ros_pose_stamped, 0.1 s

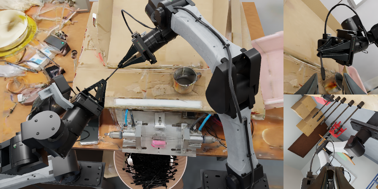R 296 101 294, -45 80 -40, -44 -59 -68, 10. L 188 149 332, 94 -34 -7, -16 -62 77, 29. Camera -81 -4 778, 48 7 -87, 7 -100 -4
right_pose: {position: {x: 0.2956, y: 0.1005, z: 0.2938}, orientation: {x: -0.832, y: 0.095, z: 0.319, w: 0.444}}
right_gripper: {position: 0.0096}
left_pose: {position: {x: 0.1878, y: 0.1489, z: 0.3316}, orientation: {x: 0.706, y: 0.194, z: 0.556, w: 0.393}}
left_gripper: {position: 0.0293}

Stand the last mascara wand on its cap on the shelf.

right_pose: {position: {x: 0.3028, y: 0.0987, z: 0.2843}, orientation: {x: -0.819, y: 0.107, z: 0.338, w: 0.451}}
right_gripper: {position: 0.0036}
left_pose: {position: {x: 0.1889, y: 0.1467, z: 0.3208}, orientation: {x: 0.713, y: 0.184, z: 0.558, w: 0.382}}
left_gripper: {position: 0.0302}
